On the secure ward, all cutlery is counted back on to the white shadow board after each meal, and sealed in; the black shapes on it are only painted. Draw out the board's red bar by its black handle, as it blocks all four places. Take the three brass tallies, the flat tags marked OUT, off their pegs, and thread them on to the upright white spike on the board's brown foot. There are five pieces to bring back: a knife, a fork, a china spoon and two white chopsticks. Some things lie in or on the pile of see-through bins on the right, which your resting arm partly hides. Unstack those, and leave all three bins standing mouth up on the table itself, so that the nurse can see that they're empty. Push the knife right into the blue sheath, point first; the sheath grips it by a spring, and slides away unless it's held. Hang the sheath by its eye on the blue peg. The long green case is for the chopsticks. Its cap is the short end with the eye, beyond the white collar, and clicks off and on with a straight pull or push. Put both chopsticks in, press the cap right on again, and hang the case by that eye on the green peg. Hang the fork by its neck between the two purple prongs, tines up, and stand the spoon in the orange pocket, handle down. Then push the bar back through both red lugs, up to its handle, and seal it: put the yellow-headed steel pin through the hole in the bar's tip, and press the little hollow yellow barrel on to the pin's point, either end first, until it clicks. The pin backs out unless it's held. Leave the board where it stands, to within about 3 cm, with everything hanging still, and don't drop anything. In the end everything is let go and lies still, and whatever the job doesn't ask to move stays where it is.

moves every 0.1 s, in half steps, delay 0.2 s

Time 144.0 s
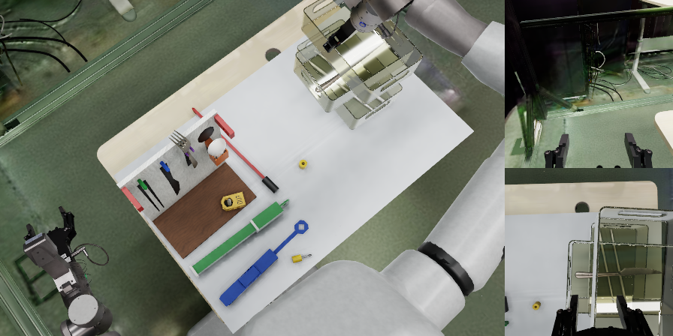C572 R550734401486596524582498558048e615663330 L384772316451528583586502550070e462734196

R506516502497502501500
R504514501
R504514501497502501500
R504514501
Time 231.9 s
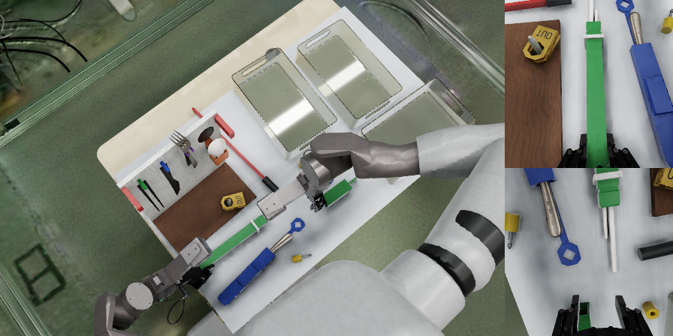C572 R538789328497600496452502588045e613693323 L474798292553577536558499419023e442725188

R544486512497494501500
R543482510497490507500
R539486515501494503500
R536494511501494503500
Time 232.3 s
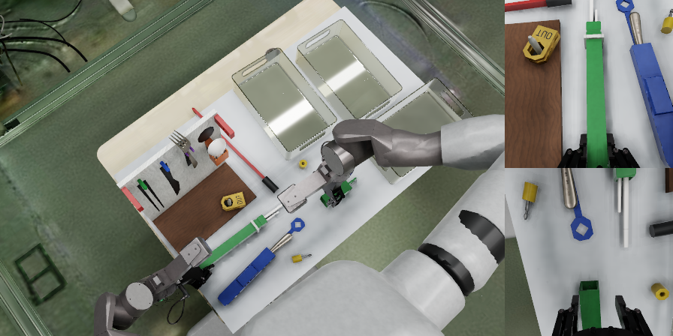C572 R547786331494600493448503585045e619682322 L474798292553577536558499419023e442725188

R531494509502490507500
R534496511501492503500
R522508504
R510518502
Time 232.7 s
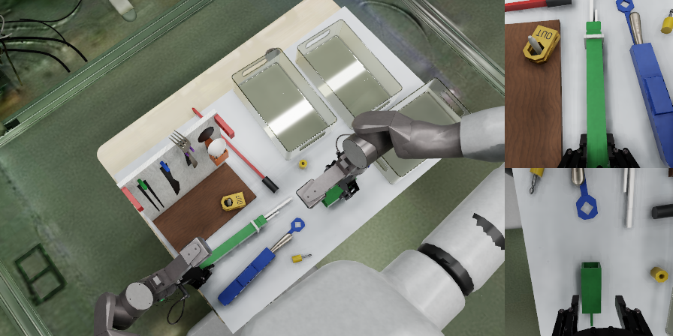C572 R553785333492599494443501582045e622674322 L474798292553577536558499419023e442725188

R508520501500500500500
R505518498
R507516498500498500500
R506516500
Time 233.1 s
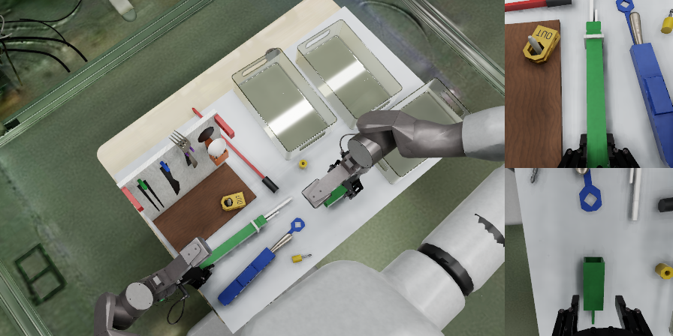C572 R555788334492599494443500582045e623673322 L474798292553577536558499419023e442725188

R506516500
R504514500499500502500
R503508497
R503504497
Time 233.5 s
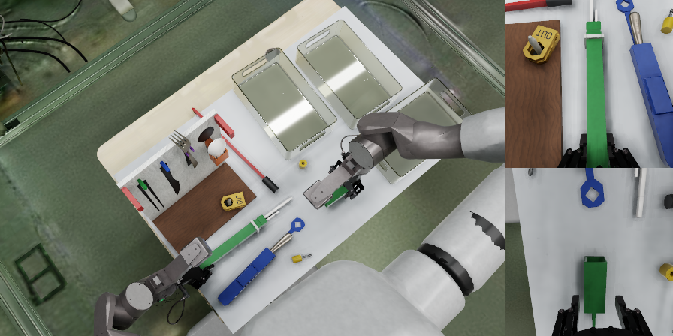C572 R556791334491599494442500581045e623674322 L474798292553577536558499419023e442725188

hold
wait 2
R503508499
R503512497
R501512496501502498500
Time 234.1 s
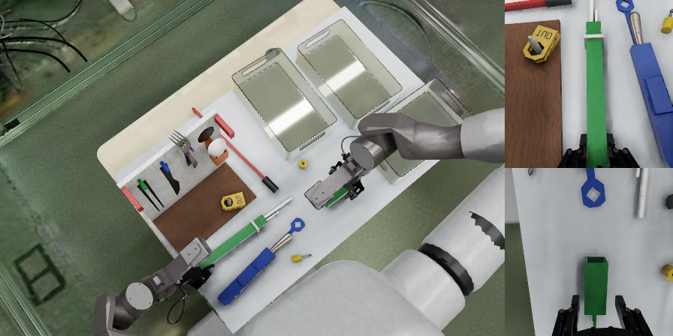C572 R556791334491599494442500582045e623675321 L474798292553577536558499419023e442725188

R499512497
R499514497500502500500
R501514498
R503514499
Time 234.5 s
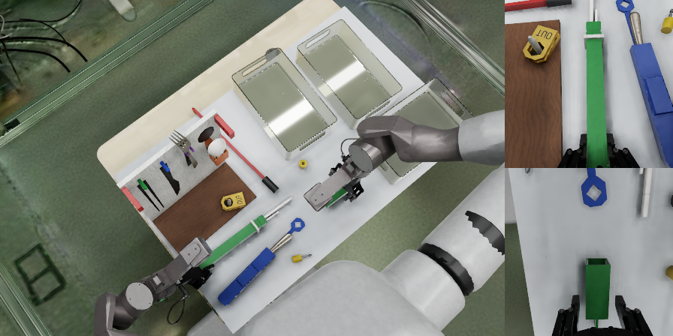C572 R556794334492599494443500582045e622677321 L474798292553577536558499419023e442725188

R501514498
R500514500
R498514499
R500514500
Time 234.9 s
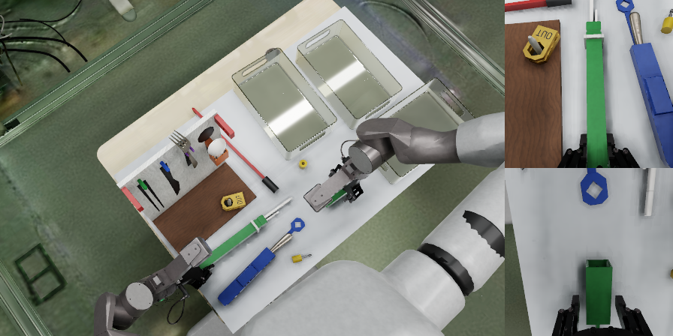C572 R556796334492599494443500582045e622679321 L474798292553577536558499419023e442725188

R499512497
R500506500
hold
hold
